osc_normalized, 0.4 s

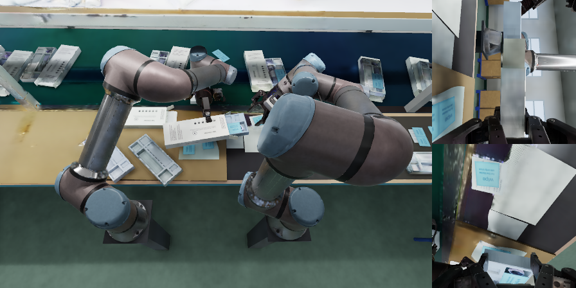R 386 -188 146, -15 56 -81, -93 -36 -8, 67. L 380 0 122, -99 -17 0, 0 1 100, 32. Camera -175 -5 930, 49 -3 -87, -1 -100 2

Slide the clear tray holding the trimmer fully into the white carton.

[-0.063, 0.305, -0.037, 0.010, 0.026, -0.051, -0.52, 0.000, 0.000, 0.000, 0.000, 0.000, 0.000, 1.00]
